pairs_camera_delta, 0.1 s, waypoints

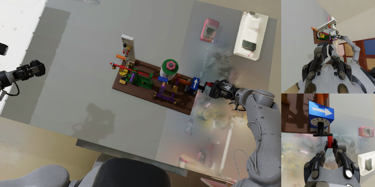R 364 -44 973, -57 -34 75, 31 -93 -19, 17. L -375 -100 717, 82 -39 43, 50 11 -86, 0. Camera 1031, 0 -21 -98

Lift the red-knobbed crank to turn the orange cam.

R: position x=+0 y=+0 z=-2 rotation rx=-0.1 ry=-0.2 rz=+0.5 grip=-17 | L: position x=-1 y=+0 z=+0 rotation rx=+0.0 ry=-0.1 rz=+0.1 grip=+1
